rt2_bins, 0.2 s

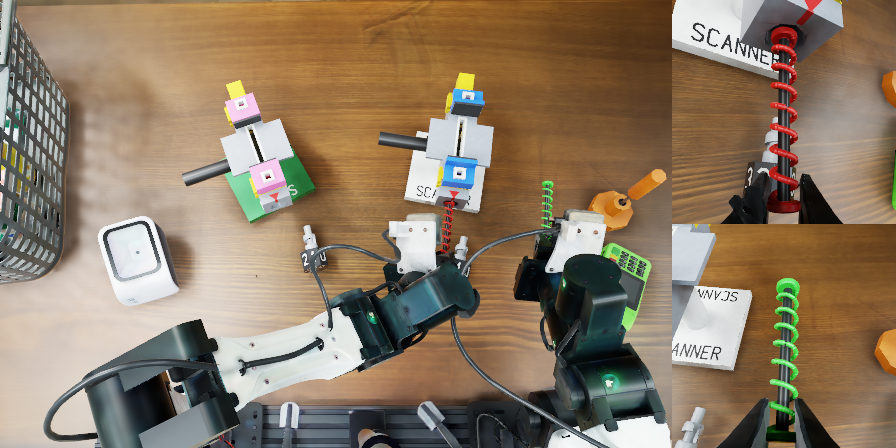R 245 -251 147, 82 -8 -57, -10 -100 1, 14. L 232 -116 101, 61 -47 -63, -15 -86 49, 14. Camera 30 32 906, 30 1 -95, 0 -100 -1

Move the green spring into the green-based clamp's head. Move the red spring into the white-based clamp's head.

0 128 128 128 128 128 128 255 131 128 128 126 127 127 255
